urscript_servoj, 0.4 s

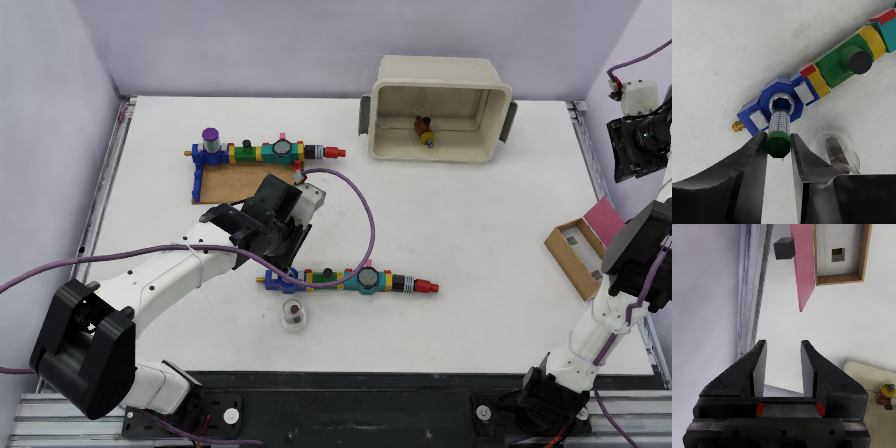R joints -27 115 121 -75 -8 -39, 386 -500 209, 38 -4 -92, -21 97 -13, 34. L joints -34 80 55 -36 -1 -3, 257 133 111, 42 -25 -87, -52 -85 0, 16. Camera -184 49 954, 52 -1 -85, -1 -100 1
servoj([-0.4729, 2.0072, 2.1037, -1.3054, -0.1322, -0.6803]) # right
rq_move(163) # right
servoj([-0.6010, 1.3884, 0.9654, -0.6367, -0.0249, -0.0543]) # left
rq_move(213) # left

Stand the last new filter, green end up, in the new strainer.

servoj([-0.5191, 2.1495, 2.2712, -1.4690, -0.1736, -0.7707]) # right
rq_move(162) # right
rq_move(255) # left
